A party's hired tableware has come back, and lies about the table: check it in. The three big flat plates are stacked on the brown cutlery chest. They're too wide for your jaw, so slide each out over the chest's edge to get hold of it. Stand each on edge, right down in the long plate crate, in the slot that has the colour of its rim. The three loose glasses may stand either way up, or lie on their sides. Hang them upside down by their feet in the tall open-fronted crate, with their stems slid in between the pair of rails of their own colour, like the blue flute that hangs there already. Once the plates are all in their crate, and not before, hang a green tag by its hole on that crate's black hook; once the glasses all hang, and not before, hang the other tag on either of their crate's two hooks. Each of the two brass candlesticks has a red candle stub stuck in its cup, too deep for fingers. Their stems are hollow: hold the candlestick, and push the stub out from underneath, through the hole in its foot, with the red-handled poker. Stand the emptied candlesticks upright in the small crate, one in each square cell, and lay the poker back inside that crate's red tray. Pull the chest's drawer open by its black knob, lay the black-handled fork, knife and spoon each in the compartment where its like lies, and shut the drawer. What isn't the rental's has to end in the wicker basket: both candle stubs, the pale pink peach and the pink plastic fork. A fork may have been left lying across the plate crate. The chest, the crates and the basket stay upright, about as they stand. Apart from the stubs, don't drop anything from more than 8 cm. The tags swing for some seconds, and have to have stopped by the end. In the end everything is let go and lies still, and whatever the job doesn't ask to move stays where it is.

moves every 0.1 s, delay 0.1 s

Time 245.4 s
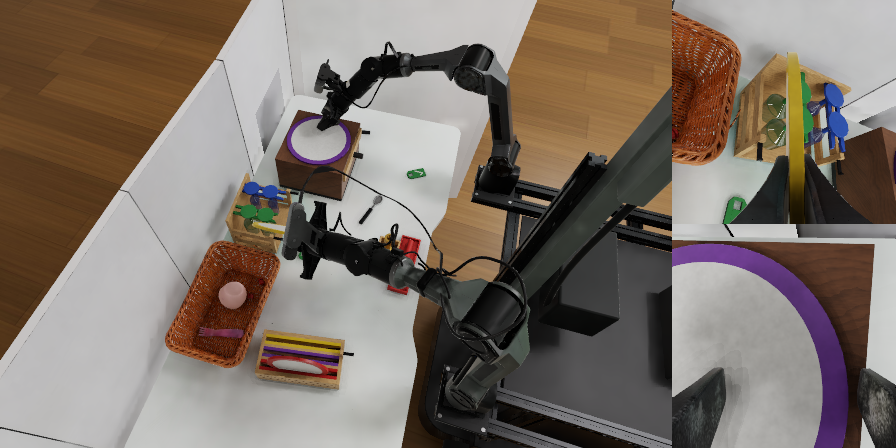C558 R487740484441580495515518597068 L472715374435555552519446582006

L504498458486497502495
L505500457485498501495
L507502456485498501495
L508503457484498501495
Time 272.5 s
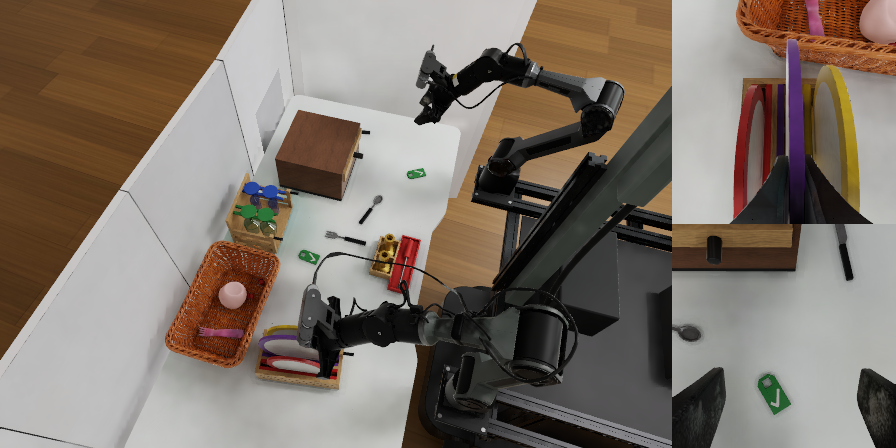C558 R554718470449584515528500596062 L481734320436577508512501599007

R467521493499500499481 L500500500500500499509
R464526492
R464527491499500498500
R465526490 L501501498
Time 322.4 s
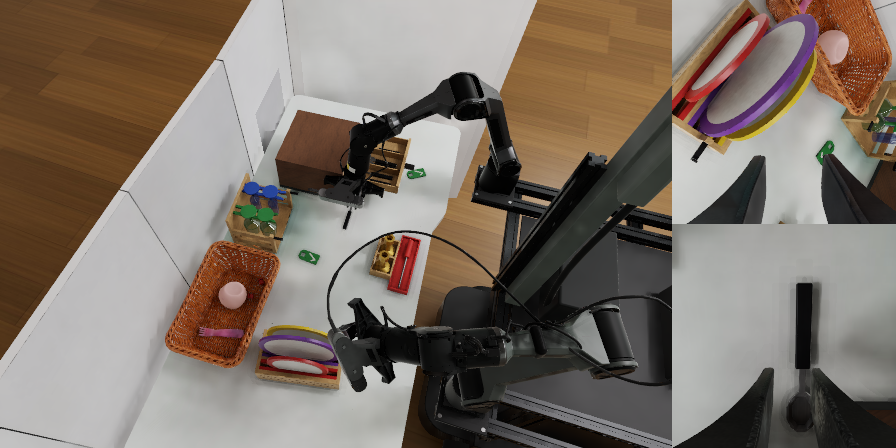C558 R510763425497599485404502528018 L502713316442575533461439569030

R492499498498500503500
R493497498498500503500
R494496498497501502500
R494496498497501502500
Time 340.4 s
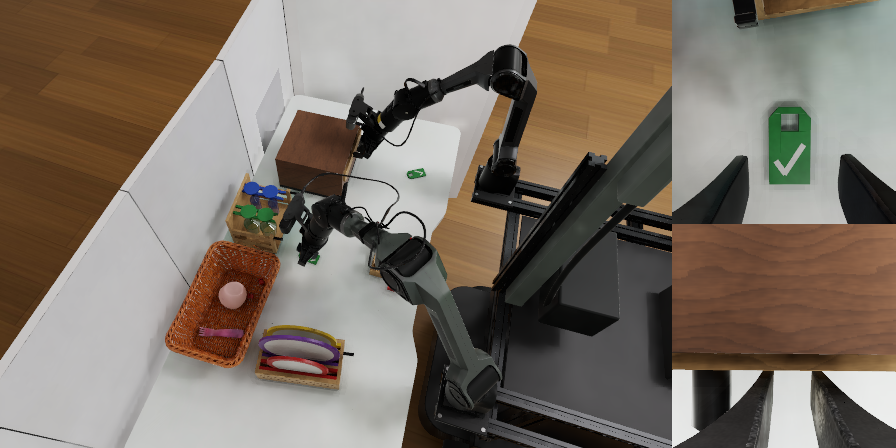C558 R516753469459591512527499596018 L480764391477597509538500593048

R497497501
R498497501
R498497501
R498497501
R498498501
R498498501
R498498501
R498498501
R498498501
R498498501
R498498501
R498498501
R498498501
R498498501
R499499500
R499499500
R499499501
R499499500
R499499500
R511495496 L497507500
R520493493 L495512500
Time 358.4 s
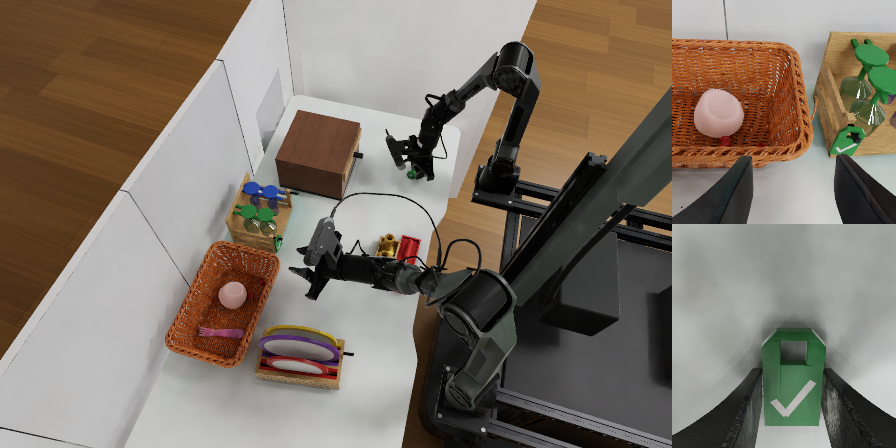C558 R561775463500600499474501597029 L475732366420549535535491593043

R495475496500497501490 L511489464497507491500
R496480497 L508493474497506494500
R491484492500495500490 L511494474497505494500
R487486486501491500490 L514494470497504492500
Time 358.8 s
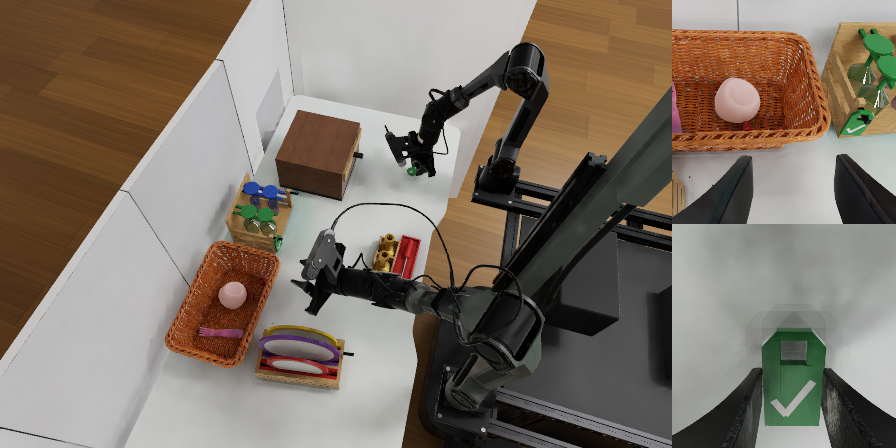C558 R560770462500600499471501596029 L477727356426555539539489591043

R483484482501489501490 L516491464496504491500
R487487488500493501490 L512494474497504493500
R486489485500492501490 L514496474495503493500
R482491479500490501490 L517495470494502493500
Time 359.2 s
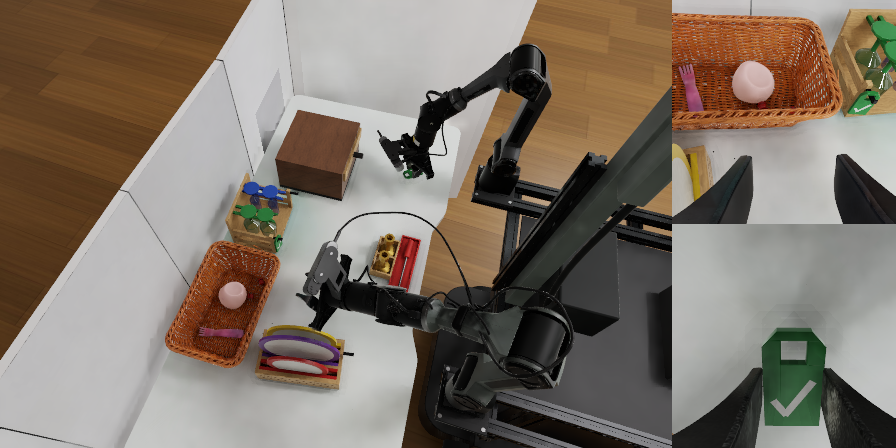C558 R556766457500600500461500592029 L481723347431560540540486590043

R477491472500486501490 L520493463494501491500
R483493479500490500490 L515496472495500493500
R484495478500491499490 L517498472494500492500
R482496475500490499490 L518496470494499493500
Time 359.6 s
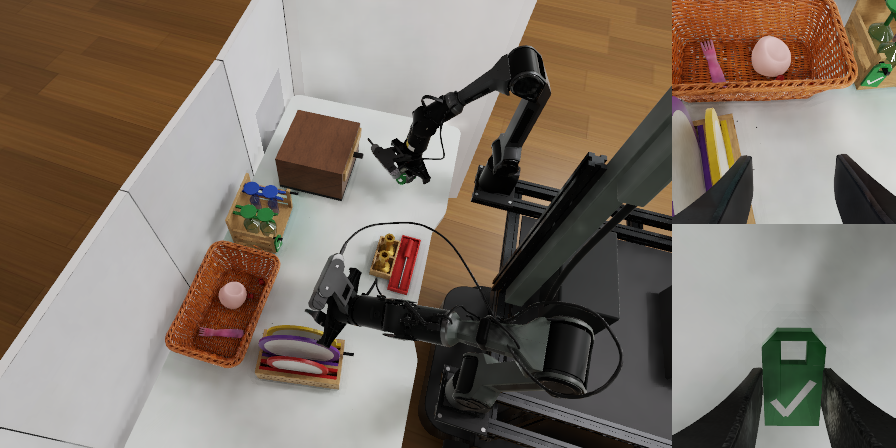C558 R550764450498600500449499586029 L487721337436567537540488591043

R478495470500487499490 L521494463493498492500
R484496478500491500490 L514494472495498494500
R484497478500490500490 L515495472494498494500
R482497474501489499490 L517496468493497494500
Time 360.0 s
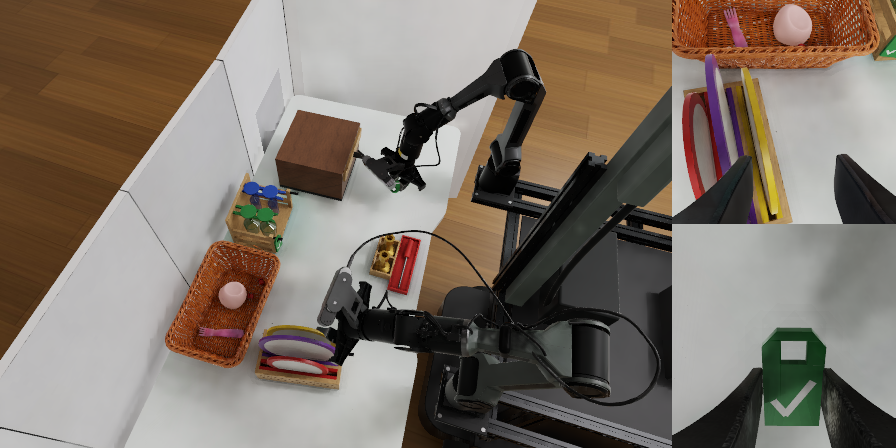C558 R544762442498600500438499579029 L493720327441574532537490592043

R478497469501486499490 L521496462491496493500
R483497477501490500490 L515497472493498494500
R483499478501490500490 L517497472493497494500
R481500476501488499490 L520497469492497493500
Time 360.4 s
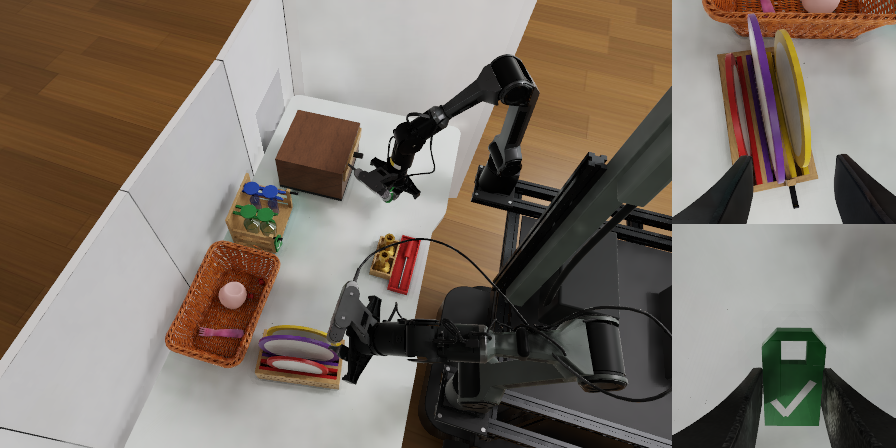C558 R538761433498600500429499571029 L499719317445580524532493594043

R476500471501486499490 L524497463491495492500
R482500478501489499490 L518498472492497494500
R480501479501488499490 L510498484495499497500
R476503476501487499490 L503498493
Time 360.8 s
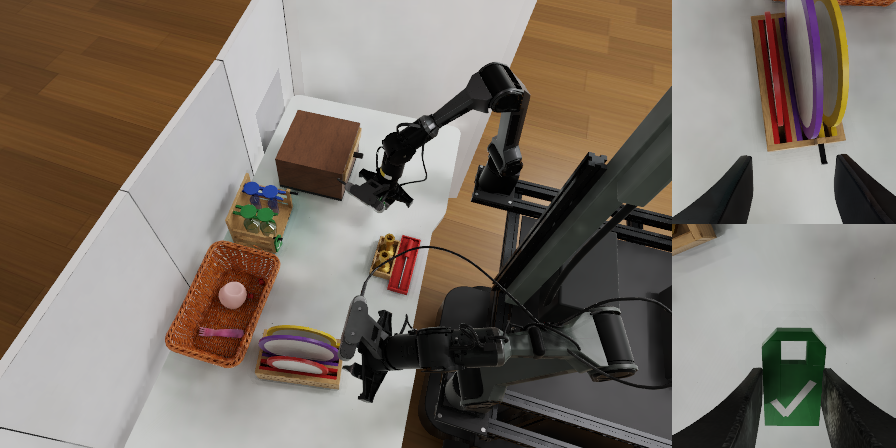C558 R531762425498600500421499561029 L505719308449585516527498596043

R472503474501485500490 L500497497
R469505473501484500490 L500498498
R467506475501483500490 L500498498
R469506479501485499490 L500497498
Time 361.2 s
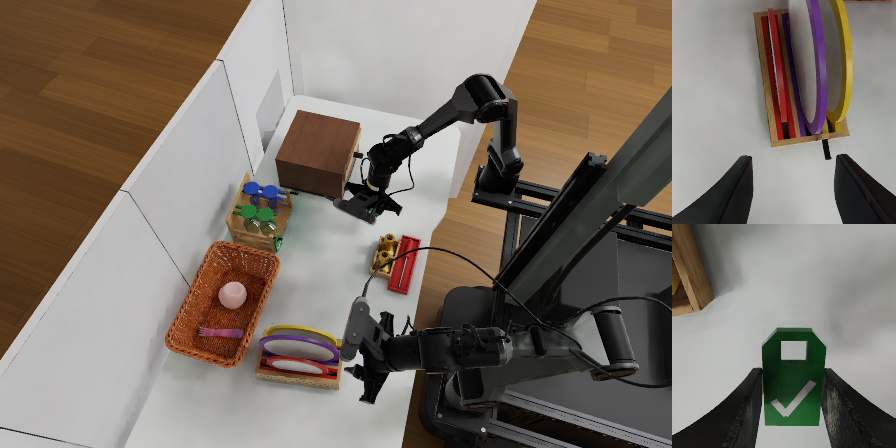C558 R521763417498600500412499547029 L506719307449585515527499596043

R474510484500486499490 L500498498
R479512488500489499490 L499498498
R483513491500491499490
R488510492500494499490
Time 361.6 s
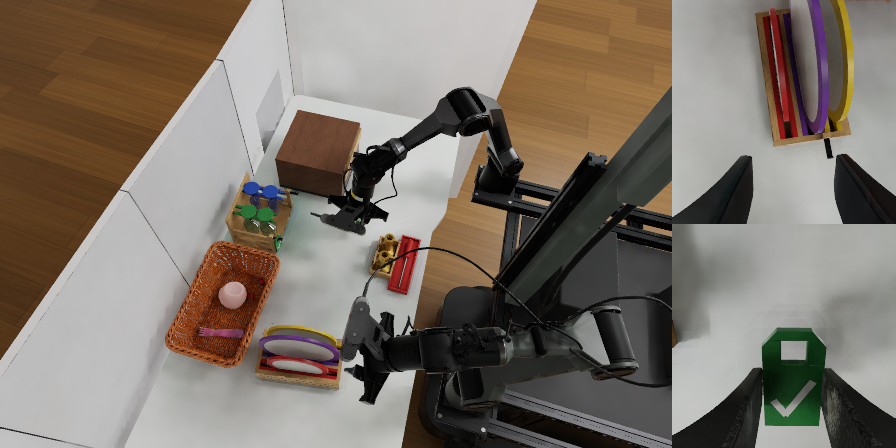C558 R512767412499600500406499533029 L506718307449585515528500596043

R493510494500496499490
R496509495
R497510496
R497509497499499500490
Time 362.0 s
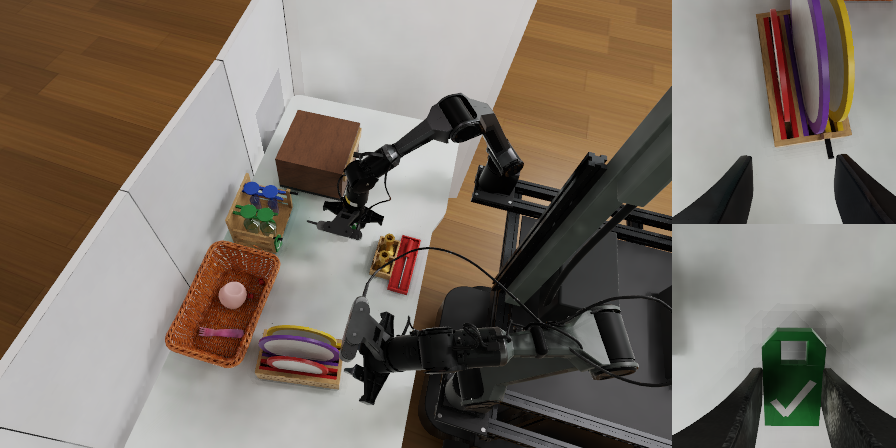C558 R510770411500600501404500529029 L506718307449585515528500596043

R497508497
R495508496
R496509497
R496506497
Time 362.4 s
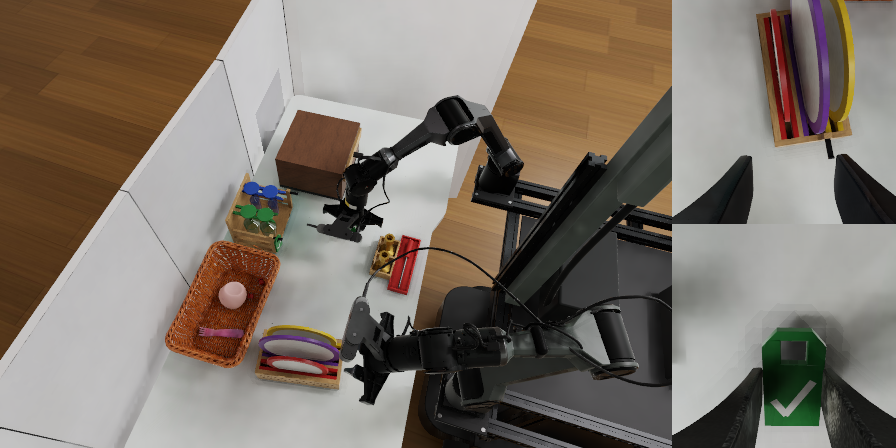C558 R510773411501600501404501528029 L506718307449585515528500596043

R497503497
R497501498
R497501498
R498501498
R498500497
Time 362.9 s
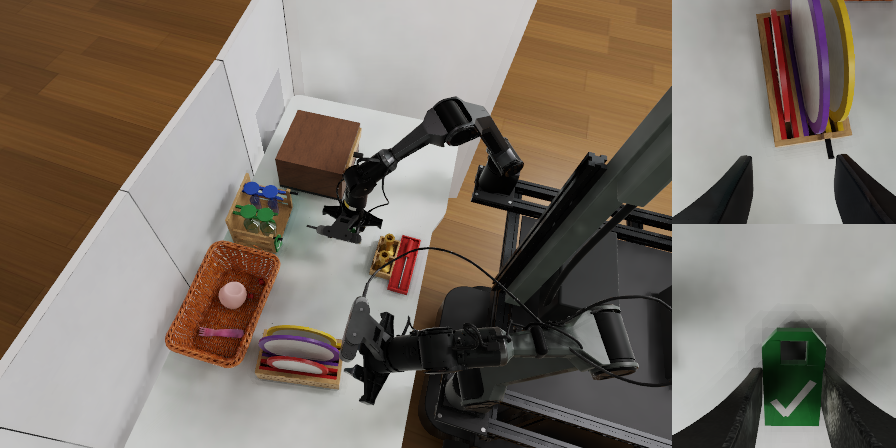C558 R510774411501600501404501528029 L506718307449585515528500596043

R498500498
hold
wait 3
R499499500500499500520 L497503511506498494505
R499500500500499500520 L494506522512495489505
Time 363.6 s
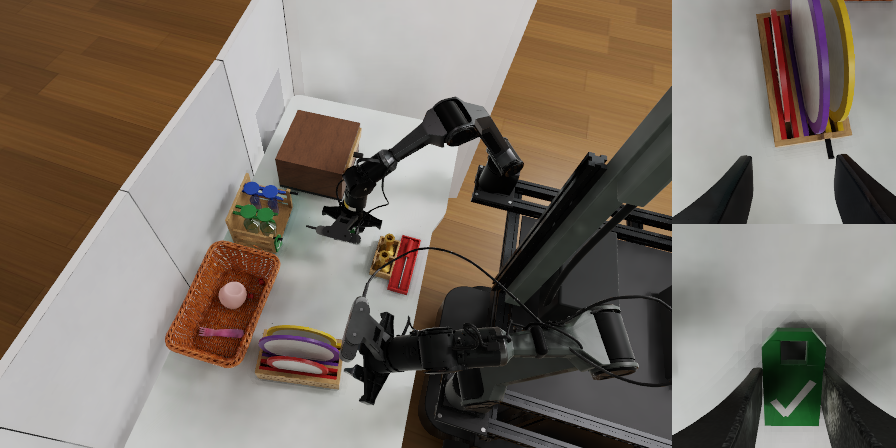C558 R510775410500600500404500528030 L506718307449585515528500596045

R500500500500499500517 L492508531517492485500
L492509536518490484500
L493509538518489483500
L493510538517489482500
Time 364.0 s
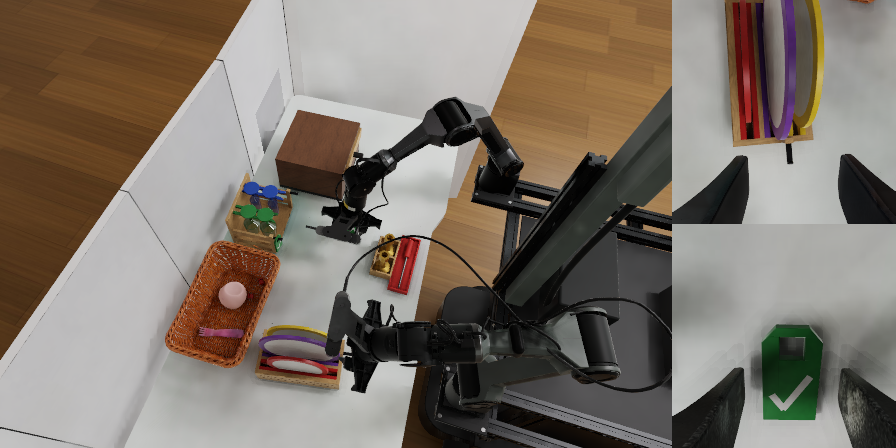C558 R509774410500600500404500527048 L503720315461589525518481597048

R501485500 L494510539516488482500
R502470500 L494510540516488482500
R501471500 L497508530511491487500
R503468503500502501500 L498508532511491487500
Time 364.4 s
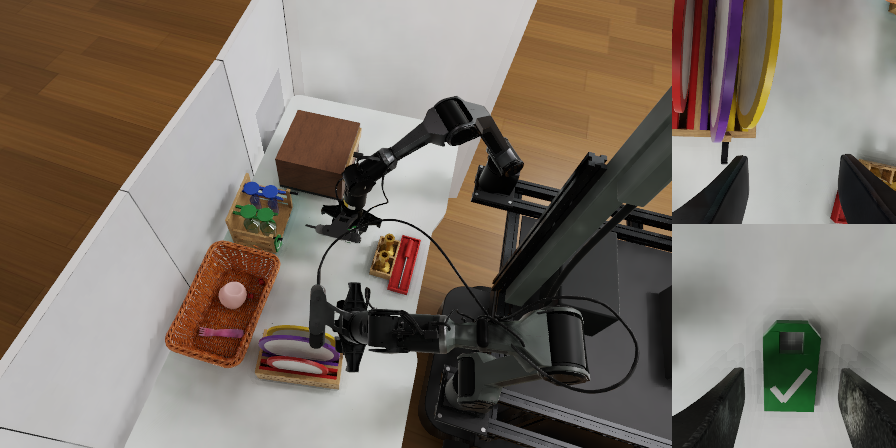C558 R509771410500600500404500527048 L500723327474590535501464593048

R504468506500504501500 L498509536511490486500
R506472509500506502500 L497511543512488483500
R508477511500507502500 L497512546512487482500
R507486511500506501500 L498509533508490487500
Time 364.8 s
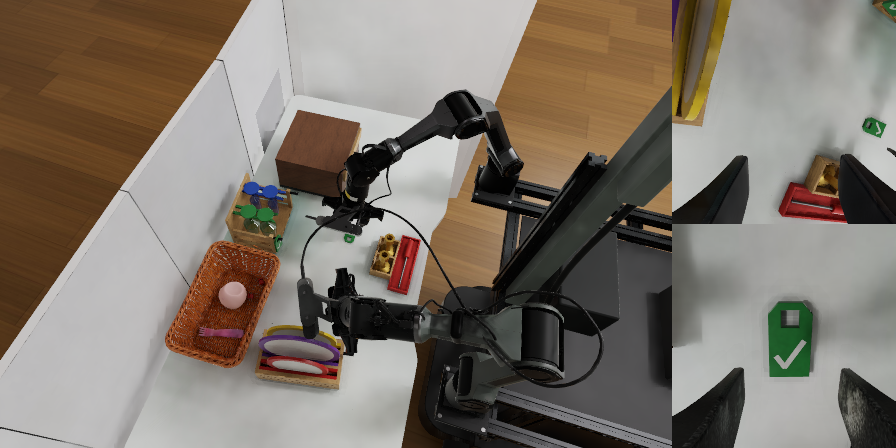C558 R510763410498600499405499530048 L499726338484589543484455588048

R507489514500506501500 L499509533508490487500
R508488516500507502500 L499510537508489487500
R507489514500507503500 L499508533506490489500
R509484519499510505500 L501510535506489487500
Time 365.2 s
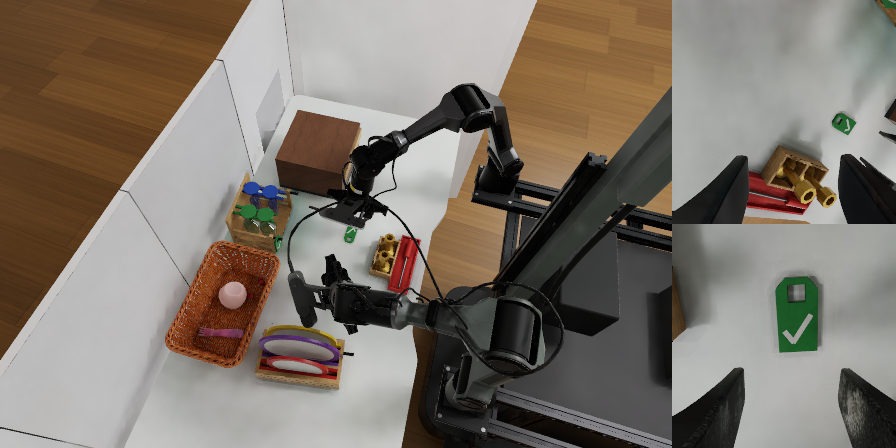C558 R513760413498600499406498535048 L499730349493587549468452581048

R512480525498513506500 L501512537506488486500
R511482524498512505500 L501511533505490488500
R513480527498514506500 L502513532505490488500
R516479529498515507500 L503515532504490488500
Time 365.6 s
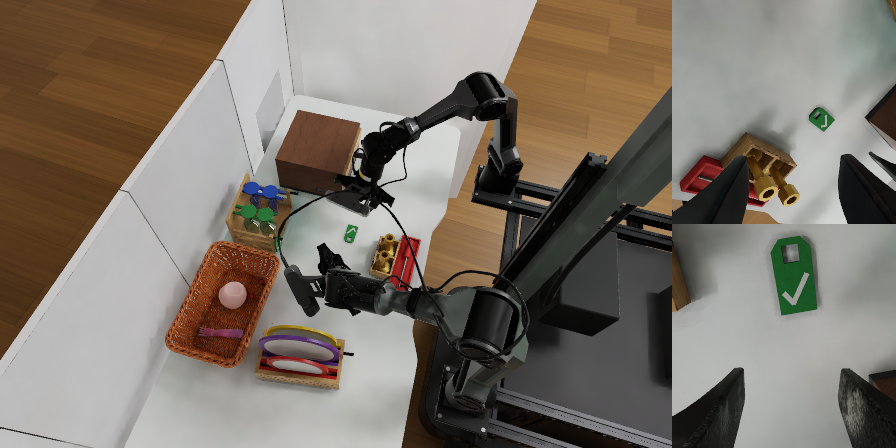C558 R516755419493600498411495546048 L499734359499585552452454575048

R517479530498516507500 L503515532504489488500
R518477532498516507500 L504517532503489487500
R519477533498517508500 L504518532503488486500
R519478532498516507500 L504518530502489487500
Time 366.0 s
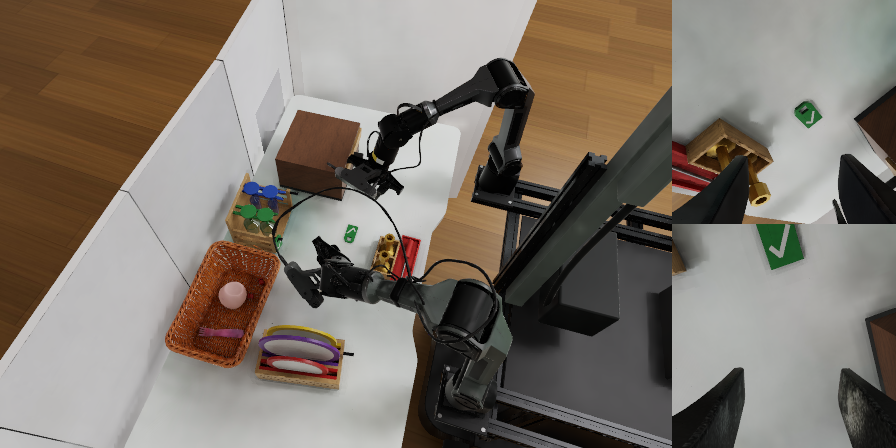C558 R522748428486599497420491560048 L500739369505583555438459567048

R519479532498517508500 L505519530502488487500
R520479533498517508500 L506521531502487486500
R519480530499516508500 L506519529502488487500
R520479531499516508500 L507521530501488487500
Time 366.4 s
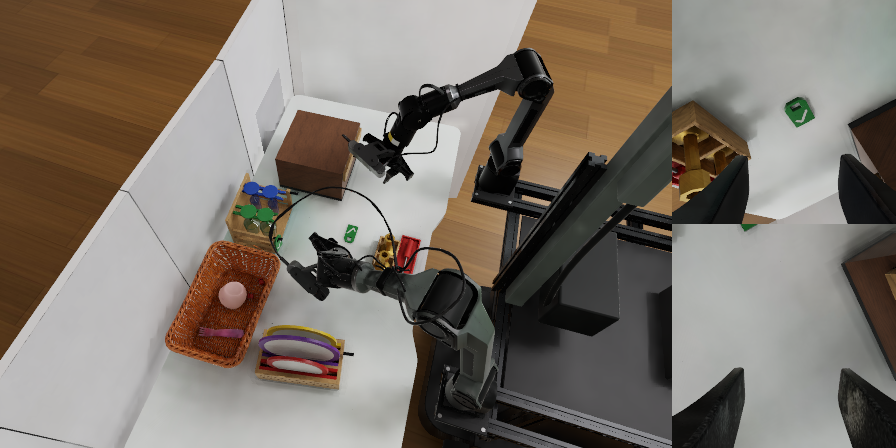C558 R528742437478597497433487573048 L501746378510581557425468558048

R522479532498517508500 L508522532501487487500
R520481531499516508500 L508520529500488488500
R521481531499517508500 L509521530500487487500
R523480531499517508500 L510522532500487486500
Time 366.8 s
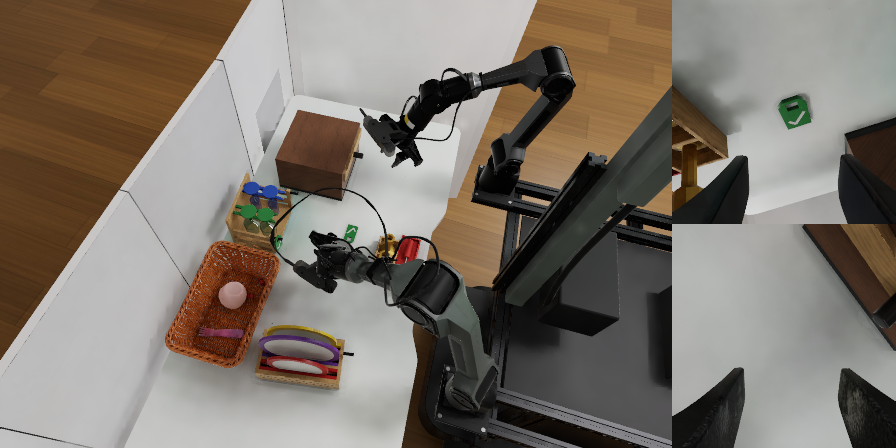C558 R535735446470595500448484584048 L503753387514580559415480548048

R521482529499516507500 L509521530500488488500
R522483528499516507500 L508523531500488487500
R524483529499517507500 L507525532500487487500
R524485526498516506500 L506523530500488487500
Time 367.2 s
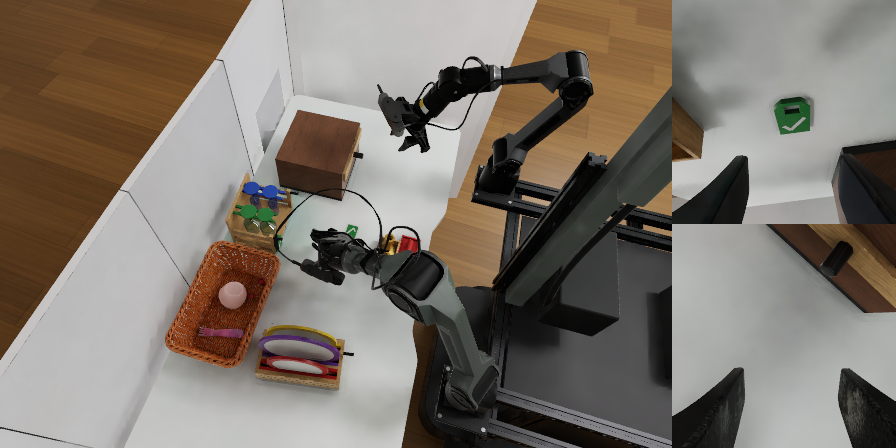C558 R540729456462592505465480592048 L505761396516578560407492536048

R525484525498516506500 L506515520500492491500
R524485523498516506500 L504506510500496496500
R523486522499515506500 L502501504
R517491515499510504500 L502500503
